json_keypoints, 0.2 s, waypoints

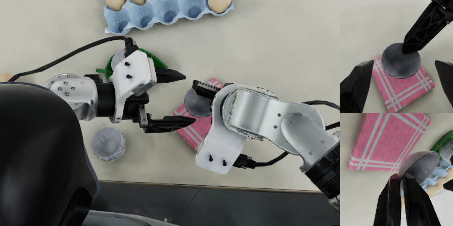R 266 -71 70, 41 42 -81, 14 85 51, 4. L 258 -25 102, 26 -82 -51, -95 -32 2, 69. Camera -17 -195 727, 36 27 -89, 12 -96 -24
{"right": {"points": [216.3, -121.8, 167.2, 263.9, -81.6, 63.9, 267.2, -61.3, 76.1]}, "left": {"points": [226.1, 73.3, 162.7, 215.5, -39.4, 102.8, 300.3, -10.7, 100.7]}}

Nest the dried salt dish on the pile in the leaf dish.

{"right": {"points": [216.2, -120.0, 179.1, 263.1, -77.9, 76.5, 266.1, -61.0, 86.8]}, "left": {"points": [235.0, 54.0, 146.3, 224.0, -59.0, 85.9, 311.5, -29.1, 84.8]}}
